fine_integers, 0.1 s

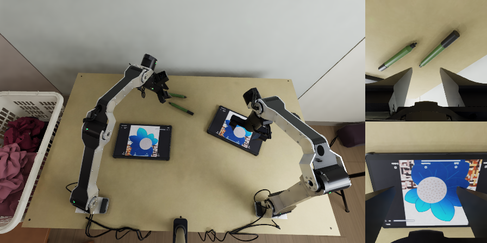R 303 -267 67, 1 1 -100, 44 90 1, 88. L 510 81 68, 23 -52 -82, 94 35 4, 49. Camera -4 8 792, 44 0 -90, 3 -100 2
30276,-26718,6706,7134,30503,158,8780,51032,8082,6833,14902,21188,-4226,4930

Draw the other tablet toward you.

37351,-26237,6310,7264,30635,-5,8780,52671,7758,4840,15526,19961,-4069,4566
